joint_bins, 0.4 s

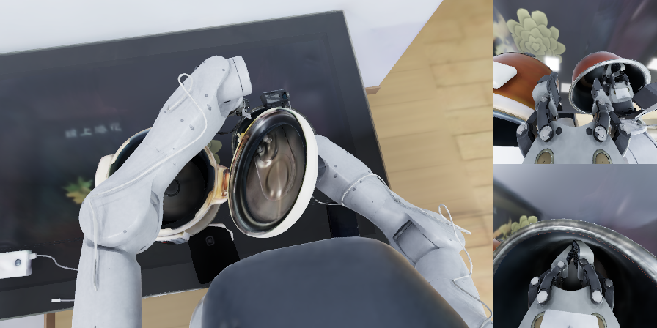R joints -43 -64 32 -77 -27 28 29, 576 -84 81, 68 29 -67, 17 -96 -23, 0. L joints 0 -91 -2 -40 -6 49 -69, 562 22 188, 14 -2 -99, 17 -99 5, 58. Camera 189 33 1027, 27 -4 -96, -15 -99 0

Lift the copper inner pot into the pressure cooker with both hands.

142 107 136 171 122 106 131 0 128 128 128 128 128 128 128 122
